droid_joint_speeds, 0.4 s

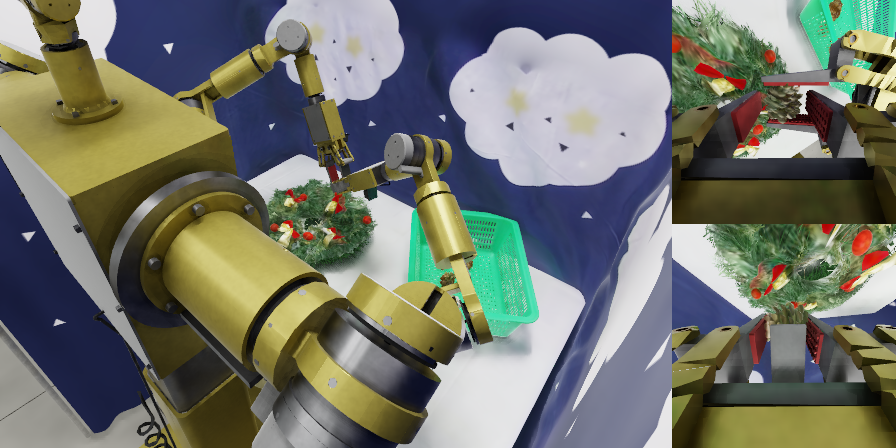R joints -53 98 -140 83 46 -64 -24, 519 89 183, 13 77 -62, -98 18 1, 35. L joints -141 -98 122 -72 -50 102 -38, 518 89 188, -10 -49 -87, -15 -85 50, 50. Camera -141 -504 813, 56 52 -65, 68 -73 0

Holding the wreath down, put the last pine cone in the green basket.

[0.00, 0.00, 0.00, 0.00, 0.00, 0.00, 0.00, 0.66, -0.01, 0.01, -0.01, -0.01, -0.02, 0.02, -0.01, 0.34]
